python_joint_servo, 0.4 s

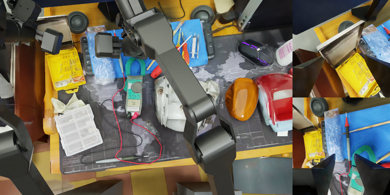R joints 25 134 127 -61 -15 24, 472 60 106, 23 39 -89, 11 -92 -37, 39. L joints 15 132 123 -57 19 35, 538 292 108, 45 -23 -86, -42 -91 2, 85. Camera 152 1 752, 27 -1 -96, -3 -100 0
right.servo_j([0.445, 2.331, 2.210, -1.057, -0.255, 0.426])
right.gripper.move(0.039)
left.servo_j([0.257, 2.304, 2.150, -1.002, 0.340, 0.611])
left.gripper.move(0.085)

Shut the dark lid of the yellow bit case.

left.servo_j([0.255, 2.255, 2.096, -1.071, 0.317, 0.817])
left.gripper.move(0.086)
